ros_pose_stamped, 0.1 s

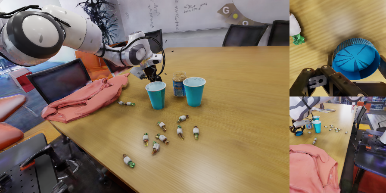R 818 148 9, 22 -6 -97, 26 97 0, 74. Camera 281 -424 415, 52 69 -50, 73 -66 -17
pose: {position: {x: 0.8183, y: 0.1483, z: 0.0094}, orientation: {x: 0.129, y: 0.985, z: -0.014, w: 0.115}}
gripper: {position: 0.0742}

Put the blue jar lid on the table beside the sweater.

pose: {position: {x: 0.8171, y: 0.1481, z: 0.0094}, orientation: {x: 0.129, y: 0.985, z: -0.017, w: 0.113}}
gripper: {position: 0.0339}
